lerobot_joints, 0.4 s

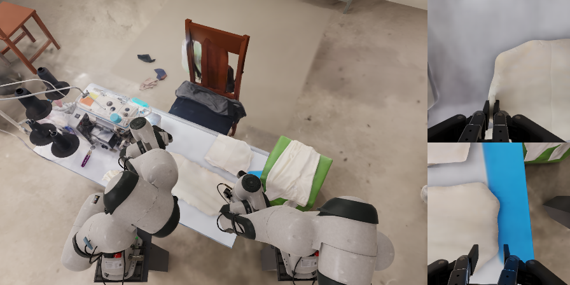R joints 0 -19 77 -169 65 161 48, 164 -118 76, 6 10 -99, -55 -83 -12, 38. L joints 77 -42 -104 -146 -69 134 64, 397 262 60, -1 -4 -100, -58 -81 4, 9. Camera -145 -40 1288, 46 1 -89, -1 -100 -2
{"right_j1.pos": 0.4, "right_j2.pos": -19.3, "right_j3.pos": 77.1, "right_j4.pos": -169.4, "right_j5.pos": 65.2, "right_j6.pos": 161.4, "right_j7.pos": 48.0, "right_grip.pos": 43, "left_j1.pos": 77.4, "left_j2.pos": -41.7, "left_j3.pos": -104.4, "left_j4.pos": -146.3, "left_j5.pos": -69.1, "left_j6.pos": 133.9, "left_j7.pos": 64.0, "left_grip.pos": 11}

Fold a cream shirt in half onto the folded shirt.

{"right_j1.pos": 0.4, "right_j2.pos": -19.3, "right_j3.pos": 77.1, "right_j4.pos": -169.4, "right_j5.pos": 65.2, "right_j6.pos": 161.4, "right_j7.pos": 48.0, "right_grip.pos": 43, "left_j1.pos": 77.1, "left_j2.pos": -41.5, "left_j3.pos": -102.6, "left_j4.pos": -146.0, "left_j5.pos": -66.7, "left_j6.pos": 131.6, "left_j7.pos": 63.7, "left_grip.pos": 0}
